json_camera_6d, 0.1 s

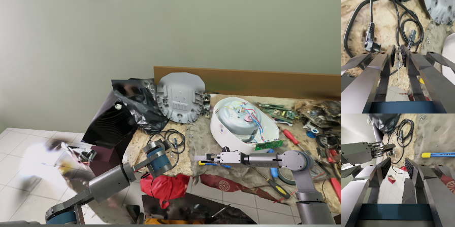R 136 211 743, -64 20 75, 75 38 54, 37. L -10 202 889, 15 25 96, 83 -56 1, 14. Base. Camera 808, 0 -73 -68
{"right": {"position": [0.136, 0.211, 0.743], "rotation": [0.177, -0.900, 0.397, 0.752, 0.384, 0.536], "gripper": 0.037}, "left": {"position": [-0.010, 0.202, 0.889], "rotation": [-0.539, -0.791, 0.290, 0.828, -0.560, 0.013], "gripper": 0.014}, "base": [0.000, 0.000, 0.000]}

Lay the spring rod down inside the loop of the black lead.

{"right": {"position": [0.136, 0.211, 0.743], "rotation": [0.178, -0.901, 0.397, 0.752, 0.384, 0.536], "gripper": 0.038}, "left": {"position": [-0.012, 0.205, 0.893], "rotation": [-0.537, -0.792, 0.289, 0.831, -0.556, 0.021], "gripper": 0.000}, "base": [0.000, 0.000, 0.000]}
